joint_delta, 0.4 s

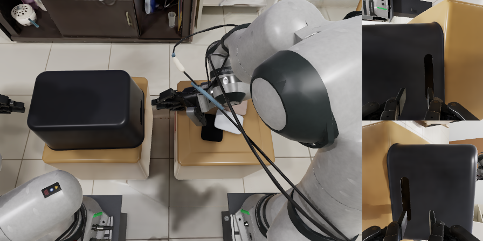R joints 39 20 -17 -143 106 114 109, 383 55 103, 0 92 -39, 0 39 92, 38. L joints 32 44 24 -101 -45 77 -103, 375 547 97, 1 -90 -44, 2 44 -90, 38. Camera -1 -4 862, 39 -3 -92, -2 -100 3

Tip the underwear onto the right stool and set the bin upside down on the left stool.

R503497501492497518500501 L506516497522500480483499
